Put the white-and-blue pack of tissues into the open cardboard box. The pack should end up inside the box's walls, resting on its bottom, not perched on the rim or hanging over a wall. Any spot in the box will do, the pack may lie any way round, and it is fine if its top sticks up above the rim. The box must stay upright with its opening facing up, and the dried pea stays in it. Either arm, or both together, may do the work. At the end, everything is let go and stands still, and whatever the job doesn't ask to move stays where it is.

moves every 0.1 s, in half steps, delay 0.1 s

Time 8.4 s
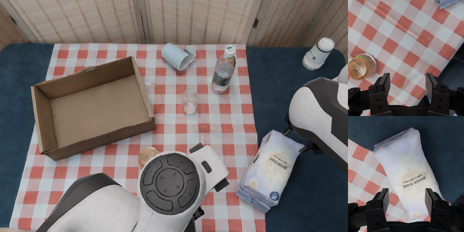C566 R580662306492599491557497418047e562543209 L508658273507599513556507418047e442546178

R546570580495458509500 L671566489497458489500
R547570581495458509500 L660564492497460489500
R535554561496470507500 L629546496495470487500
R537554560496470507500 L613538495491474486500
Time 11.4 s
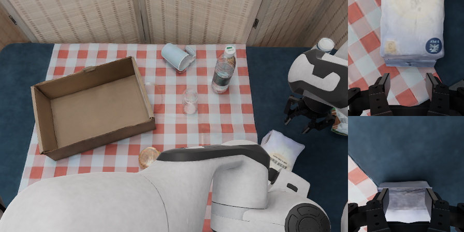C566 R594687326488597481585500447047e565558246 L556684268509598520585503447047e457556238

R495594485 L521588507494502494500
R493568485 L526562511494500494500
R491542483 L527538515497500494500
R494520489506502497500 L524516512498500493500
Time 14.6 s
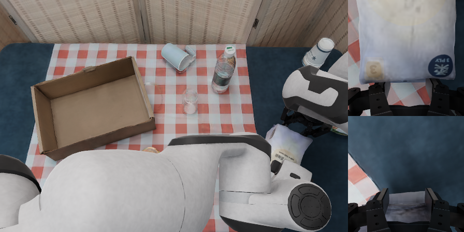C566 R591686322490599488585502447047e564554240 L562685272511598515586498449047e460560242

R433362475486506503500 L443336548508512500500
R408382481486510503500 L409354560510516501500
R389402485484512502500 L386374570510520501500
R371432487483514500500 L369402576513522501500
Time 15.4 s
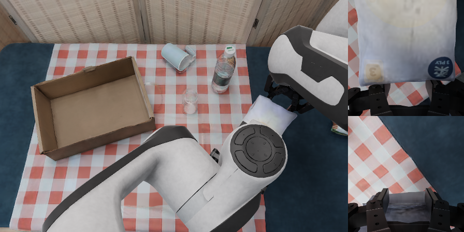C566 R568659330489599492578503437047e560548227 L533659284511599511579497439047e449545207

R353496489482518505500 L372460579513524495500
R351502491483518506500 L379462578511524494500
R348504493483516506500 L384464578510522493500
R349508496483516506500 L389464576508522491500
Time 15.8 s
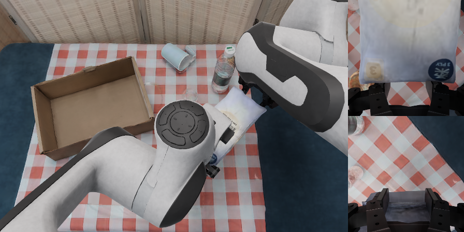C566 R550657334487599492571504429047e556548228 L510658293511599512573500431047e447544197

R347508501483514506500 L393466577508522491500
R346508502485514505500 L394466579508522491500
R346508505485514505500 L396466577508522491500
R343508508486514503500 L397466579508522491500
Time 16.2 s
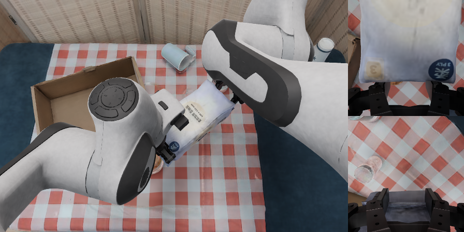C566 R532657338486599492564503423047e553550232 L487658302512599511566500425047e443543196

R343508511487514505500 L397466579507522490500
R342508512487514505500 L399468580505522491500
R342508515489514503500 L400472581505522491500
R343508519489514503500 L403474584504524493500
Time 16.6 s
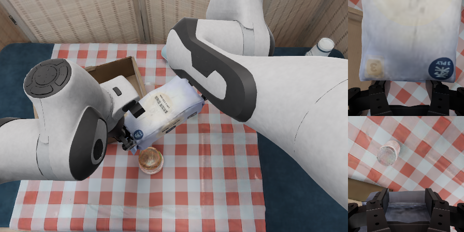C566 R513657342484598493556503417047e548552237 L465657310514598511560501420047e440543198

R343508522489516503500 L404478588503524494500
R344508525489516503500 L403480590501526493500
R342508526490516502500 L403484590500526494500
R341508528490516502500 L403486590500526494500
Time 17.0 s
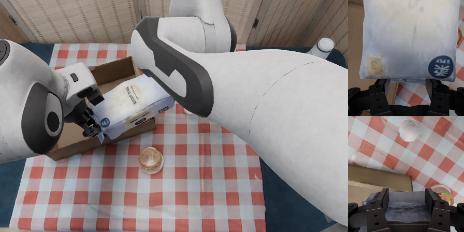C566 R497657345483598494550503413047e543556242 L447656317515598511554502416047e437543203

R341506528490516502500 L403488590500528494500
R342506529490516502500 L404490588498528493500
R342506532492516500500 L404492588497528494500
R351514532492514500500 L408502584497526494500
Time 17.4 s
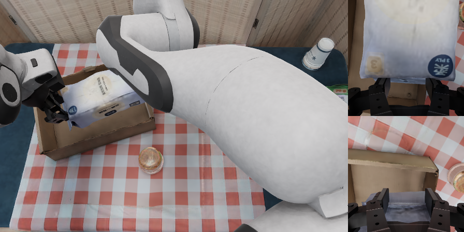C566 R475658350481598495540503408047e535563248 L423655328516598511545502411047e431544214

R361522533493514499500 L413514580497526494500
R390540528493510499500 L444532568496522493500
R414552523494508497500 L470546554496520493500
R449550518494504497500 L497546538496516493500
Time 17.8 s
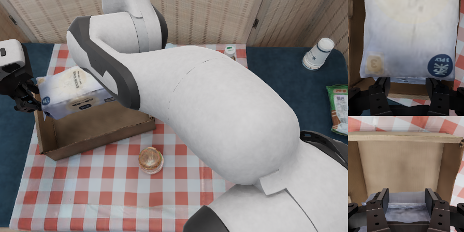C566 R459661354479598495533502406047e528572254 L405657335516598509538502408047e425547225

R475542515 L509538525498512493500
R483522512 L519518521500510494500
R485508510 L520504519501510496500
R485498510 L522494518503510494500
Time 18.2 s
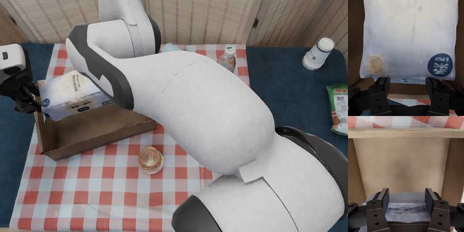C566 R456668355480598493532500405047e526577257 L402664337517598507536500407047e423549231

R486496509 L520492517503508494500
R486496509 L522494515503508494500
R486498506 L523494514501508496500
R487500505 L521496512500506494500
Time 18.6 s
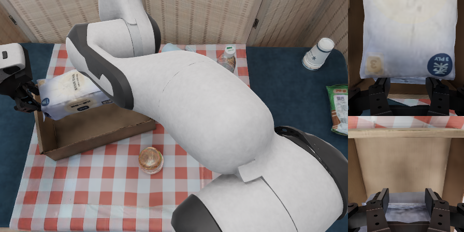C566 R456668356480598493532500405047e526577258 L402664338517598507535501406047e423549231

R489500503 L521498509500506494500
R489500500 L521500507500504494500
R489498497 L520498502
R489498495 L518498501
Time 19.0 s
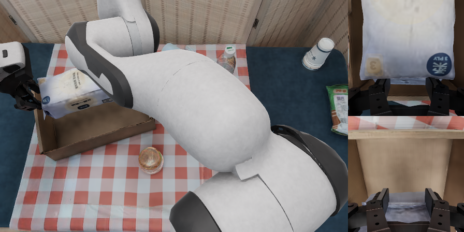C566 R456668357481598493532500405047e525579259 L402664339518598508533501406047e422550232

R487496493 L518496501
R487496493 L518496501
R489496492 L518498498
R489498492 L518498498
R489498492 L518498498
R489498492 L518498498
R489496492 L518498498
R489496492 L518498498
R489508492 L518508498
R489520492 L518520498
R490550493 L520552500
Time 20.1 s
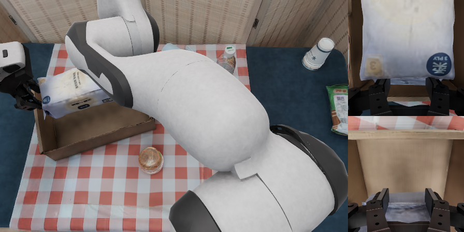C566 R456668357481598493532499405047e525580259 L402664339518598507532501405047e422550233

R490578493 L520580500
R487606496 L518608501
R487624496 L518626501
R486626495504496504500 L517628500
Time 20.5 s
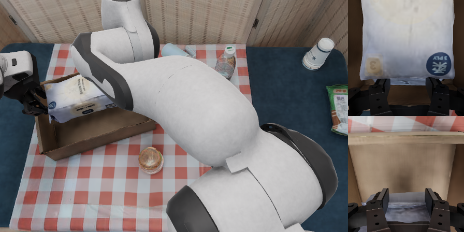C566 R457679357482598491531497405047e524584261 L402675339519598507532500405047e420553238

R486618495504496504500 L517622500
R486592495504496504500 L517596500
R486566495506496506500 L517572500
R489540497506494506500 L514546500
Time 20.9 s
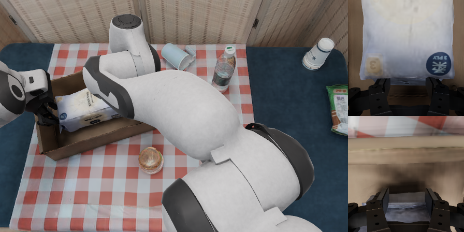C566 R457698357483598491530496405047e522591265 L403693339520598506532499405047e417559247

R489526500506494506500 L510530501
R489514500506494506500 L513516501
R489510500504494507500 L511510503
R490510499504494507500 L511510503
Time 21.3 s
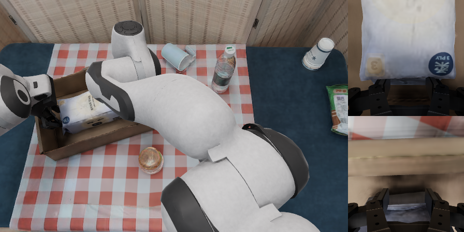C566 R457701357483598491530497405047e521593266 L403697339520598506532499405047e417561249

R490510499504494507500 L511510503
R490510499506494506500 L511510503
R490510499506494506500 L511510503
R490510499506494506500 L511510503
R490510499506494506500 L511510503
R490510499506494506500 L511510503
R490510499506496506500 L511510503
R490510499506496506500 L511510503
R490510499506496506500 L511510503
R490510499506496506500 L511510503
R497508500506496506500 L503508500
R506506503506496506500 L494506497
R517504505506496506500 L484502493
R528502508504494504500 L471500489
R536494509504494504500 L466492487
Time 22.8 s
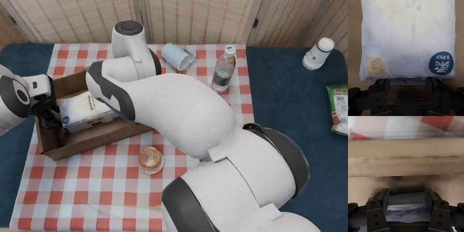C566 R457701357482598492530497405047e522593266 L402697339520598507532500405047e416561249

R541486509504496504500 L461482485
R540472508504496504500 L464470485
R537460505503496503500 L471456484
R534434502503494503500 L475432479
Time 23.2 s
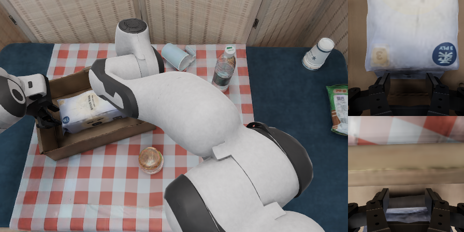C566 R459700359481598492530498405047e523593266 L400696339520598508532501405047e416560248

R534416496501494501500 L477412478
R537392491500494500513 L474386475497500503512
R541376489500494500513 L471370472497498503512
R542380488500494500523 L468374467496498504523
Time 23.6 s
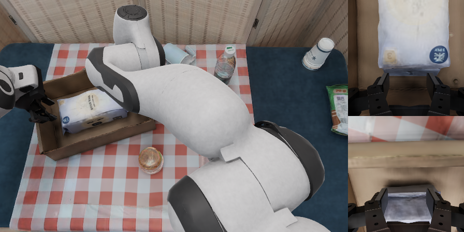C566 R459688361480598494530500405054e524588264 L399684341522597509531501405054e417557243

R545390488499496499515 L467384465494496506514
R544422486499496499525 L468416464494496506526
R541448486497496497518 L471442467493496507518
R537476488497498497510 L472472468493494507510
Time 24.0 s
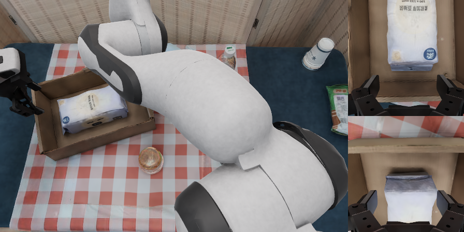C566 R460672361479598494531501405079e527581261 L399668340523597509530502405079e420552235

R534492488 L474488469492494506500
R532500492 L474498469492494506500
R532500492 L472498471493496507500
R532500492 L471498472494494506500
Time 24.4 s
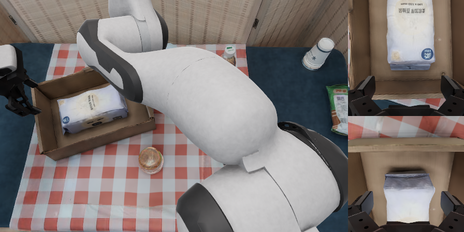C566 R460670360480598493532500405085e527580261 L399666340523597509530502405085e420551234

R532500492 L473498474494494506500
R530500492 L477496475494496506500
R522498491 L487496479
R514496491 L497496486
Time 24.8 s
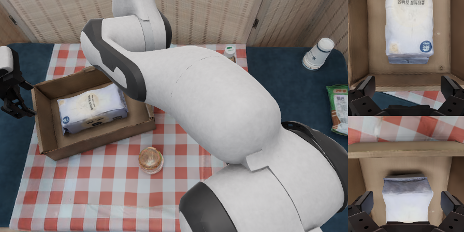C566 R463670360480598493531499405085e528579261 L395666338520598507532500405085e420551233

R506496494 L504498493
L504500496
hold
R499504504
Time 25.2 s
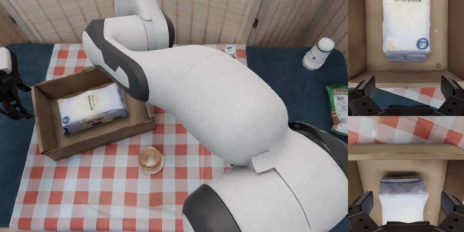C566 R465669359481598492532499405085e529578260 L395665336519598506533500405085e420550232

R497504506 L502502504
R497504506 L502502504
R497502506 L502502504
R497502506 L502500504
R497502506 L502500504
R497502506 L500502506
R497502506 L499500504
R496502504 L499500504
R497504503 L499500504
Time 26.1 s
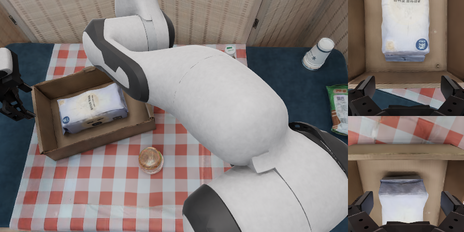C566 R465669359481598492532499405085e529577259 L395665336519598506532500405085e421550232

R497504503 L499500504
R499504504 L499500504
R500502503 L499500504
L499500504
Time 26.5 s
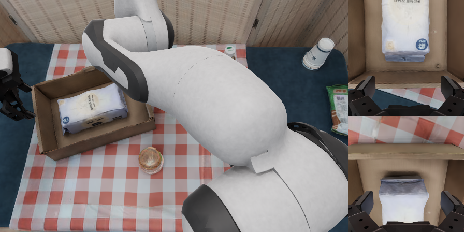C566 R464670359481598493532499405085e529578259 L395665336519598506532500405085e421550232

L499502504
hold
hold
hold
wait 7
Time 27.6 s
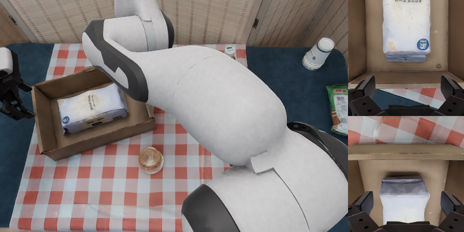C566 R464670359481598493532500405085e529578260 L395665336519598507532500405085e420550232

hold
hold
hold
hold
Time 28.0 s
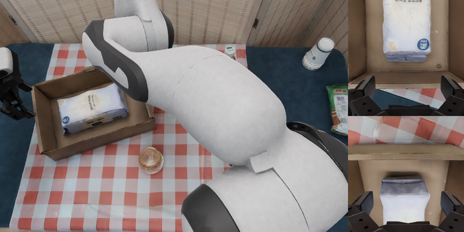C566 R464670359481598493532500405085e529578260 L395665336519598507532500405085e420550232

done
